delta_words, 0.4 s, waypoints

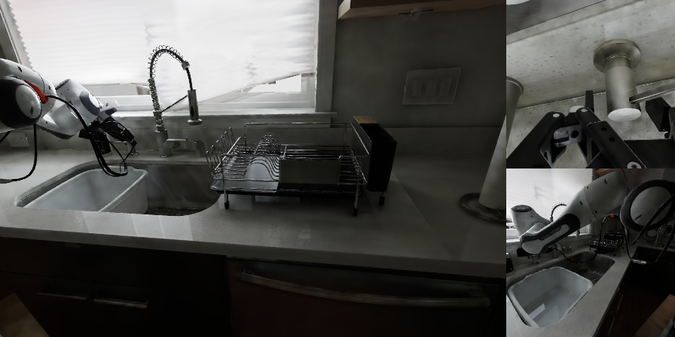R -569 353 1173, 32 80 50, -85 1 53, 54. Camera 413, -2 40 92, 100 5 0

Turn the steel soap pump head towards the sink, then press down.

R left 1 tipaway 0 close 43
